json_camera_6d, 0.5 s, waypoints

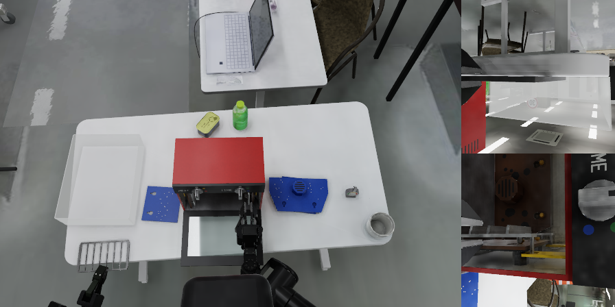R 59 182 1255, 0 -80 60, 100 -1 -2, 16. L -442 404 1295, 25 -87 43, -2 -44 -90, 8. Camera 1329, -2 -45 -89
{"right": {"position": [0.059, 0.182, 1.255], "rotation": [-0.019, -0.601, -0.799, 1.000, -0.012, -0.015], "gripper": 0.016}, "left": {"position": [-0.442, 0.404, 1.295], "rotation": [-0.969, -0.210, 0.131, -0.025, -0.444, -0.896], "gripper": 0.008}}

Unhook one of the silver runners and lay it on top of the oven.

{"right": {"position": [0.055, 0.162, 1.260], "rotation": [0.063, -0.594, -0.802, 0.998, 0.024, 0.061], "gripper": 0.015}, "left": {"position": [-0.441, 0.407, 1.295], "rotation": [-0.969, -0.211, 0.131, -0.024, -0.444, -0.896], "gripper": 0.024}}
